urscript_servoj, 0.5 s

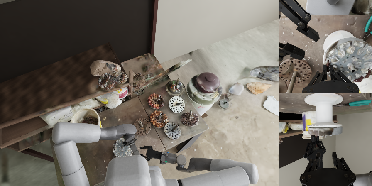R joints 67 83 -125 -134 -140 23 -2, 227 -44 164, 33 91 -24, -94 34 0, 32. L joints -123 12 127 -114 -33 13 -53, 290 21 130, 0 -1 -100, -38 92 0, 7. Camera 19 -29 1276, 50 -3 -87, -9 -100 -1
servoj([1.1693, 1.4451, -2.1764, -2.3354, -2.4374, 0.4093, -0.0270]) # right
rq_move(143) # right
servoj([-2.1454, 0.2071, 2.2200, -1.9815, -0.5826, 0.2243, -0.9186]) # left
rq_move(230) # left

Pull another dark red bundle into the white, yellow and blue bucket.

rq_move(144) # right
servoj([-2.2934, 0.3492, 2.1886, -1.9995, -0.6165, 0.1061, -1.0674]) # left
rq_move(255) # left
